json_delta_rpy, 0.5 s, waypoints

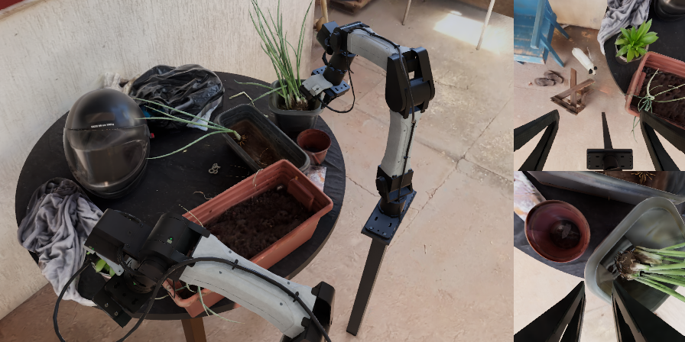R 309 -456 159, 26 11 -96, 93 -28 23, 33. L 279 355 310, 47 1 -88, 0 -100 -1, 98. Camera -146 610 1090, 36 -57 -73, -85 -53 0

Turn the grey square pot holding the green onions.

{"right": {"position": {"x": -1.1, "y": 4.4, "z": -32.2}, "rotation": {"roll": 2.9, "pitch": 5.1, "yaw": 0.8}}, "left": {"position": {"x": 0.2, "y": 0.1, "z": 0.2}, "rotation": {"roll": 0.0, "pitch": -0.1, "yaw": 0.0}}}
